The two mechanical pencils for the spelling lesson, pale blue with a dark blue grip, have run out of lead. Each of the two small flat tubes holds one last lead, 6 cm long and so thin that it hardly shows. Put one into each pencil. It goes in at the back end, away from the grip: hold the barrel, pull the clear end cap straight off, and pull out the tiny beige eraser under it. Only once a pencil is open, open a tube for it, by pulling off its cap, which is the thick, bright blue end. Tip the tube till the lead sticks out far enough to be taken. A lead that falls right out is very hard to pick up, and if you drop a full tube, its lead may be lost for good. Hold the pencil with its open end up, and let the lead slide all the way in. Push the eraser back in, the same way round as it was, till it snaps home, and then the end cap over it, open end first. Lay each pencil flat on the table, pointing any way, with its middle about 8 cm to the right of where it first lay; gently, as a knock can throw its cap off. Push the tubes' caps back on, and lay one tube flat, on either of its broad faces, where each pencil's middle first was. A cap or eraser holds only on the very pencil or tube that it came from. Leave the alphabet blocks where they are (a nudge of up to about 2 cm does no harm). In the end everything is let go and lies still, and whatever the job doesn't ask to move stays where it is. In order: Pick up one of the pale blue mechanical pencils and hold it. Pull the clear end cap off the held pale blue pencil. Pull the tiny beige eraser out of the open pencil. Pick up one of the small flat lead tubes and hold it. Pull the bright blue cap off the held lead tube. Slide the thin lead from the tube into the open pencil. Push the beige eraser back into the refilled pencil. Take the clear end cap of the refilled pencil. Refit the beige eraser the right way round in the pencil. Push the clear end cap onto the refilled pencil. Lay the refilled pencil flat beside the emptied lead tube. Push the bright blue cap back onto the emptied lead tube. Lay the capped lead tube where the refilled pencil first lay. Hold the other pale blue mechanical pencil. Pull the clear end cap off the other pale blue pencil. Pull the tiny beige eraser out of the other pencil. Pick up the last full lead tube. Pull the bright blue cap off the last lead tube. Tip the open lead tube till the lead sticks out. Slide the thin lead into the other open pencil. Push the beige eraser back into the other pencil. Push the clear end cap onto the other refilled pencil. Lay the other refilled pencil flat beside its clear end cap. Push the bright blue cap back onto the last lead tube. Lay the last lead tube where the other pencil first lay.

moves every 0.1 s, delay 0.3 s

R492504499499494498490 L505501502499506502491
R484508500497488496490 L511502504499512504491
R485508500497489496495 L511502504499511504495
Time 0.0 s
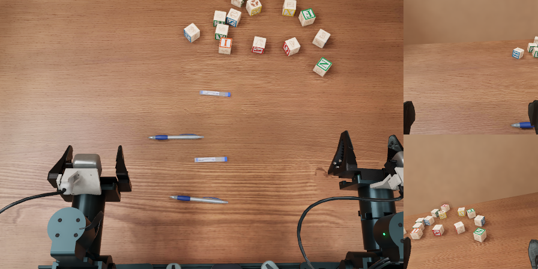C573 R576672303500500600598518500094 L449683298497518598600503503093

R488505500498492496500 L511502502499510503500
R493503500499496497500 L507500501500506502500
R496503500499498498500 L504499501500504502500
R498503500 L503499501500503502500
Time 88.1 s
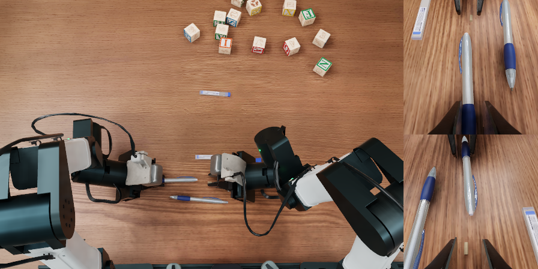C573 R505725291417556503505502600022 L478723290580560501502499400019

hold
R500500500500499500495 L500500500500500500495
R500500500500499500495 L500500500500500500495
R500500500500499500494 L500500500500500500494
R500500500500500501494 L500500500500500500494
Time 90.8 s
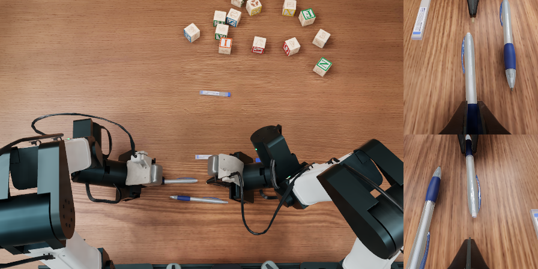C573 R504725290418558499502505600001 L478723290580560501502499400010

R492499502
R492498502
R493497504
R494496505
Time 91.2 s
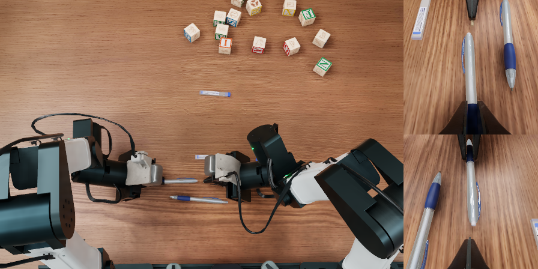C573 R502724290418558498501504600001 L478723290580560501502499400010

R494497504
R494497504
R495497503
R497498501
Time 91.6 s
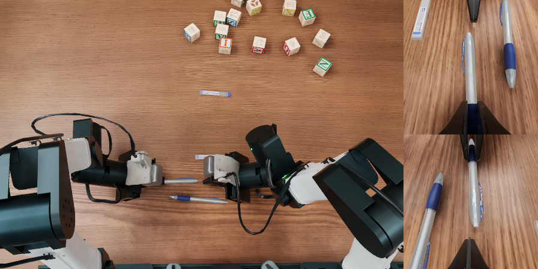C573 R501725290418558498500504600001 L478723290580560501502499400010

hold
hold
hold
R499500501
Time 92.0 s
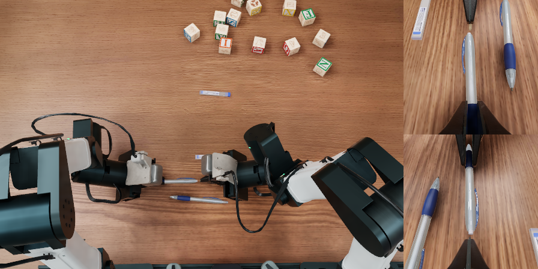C573 R500724290418557498500502600001 L478723290580560501502499400010

R498500501
R498500501
R498501500
hold
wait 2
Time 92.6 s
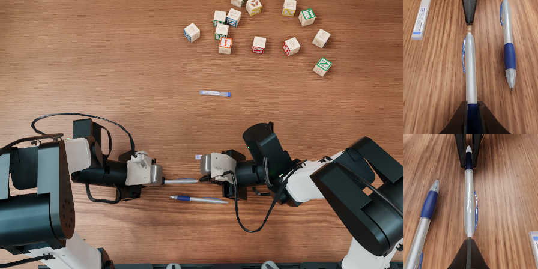C573 R500724291417556498499502600001 L478723290580560501502499400010

hold
R498500501
R497500501
R496500501
R495500501
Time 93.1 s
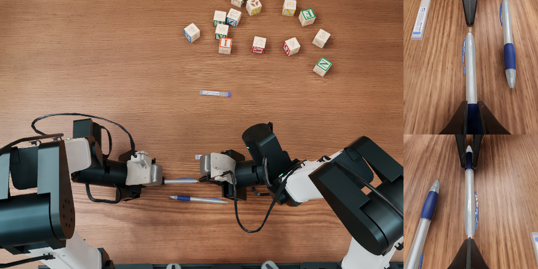C573 R499724291417556498499503600001 L478723290580560501502499400010

R495499501
R496500501
R498500501
R498500502
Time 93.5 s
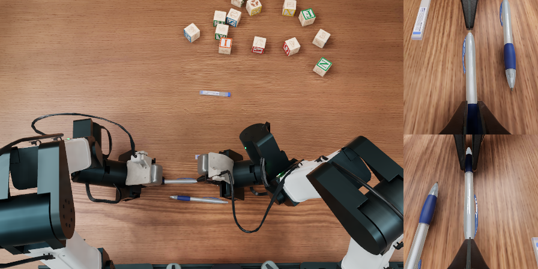C573 R498724291418557498499503600001 L478723290580560501502499400010

R498500502
R499500501
R499500501
R499500501500500500521
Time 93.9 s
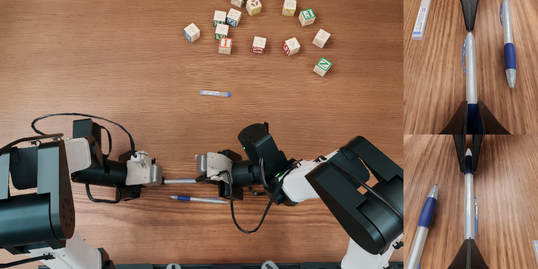C573 R497724291418557498499503600001 L478723290580560501502499400010

R499500501500500500521
R500500501500501500511
hold
R501501499
R502501498
R502501498
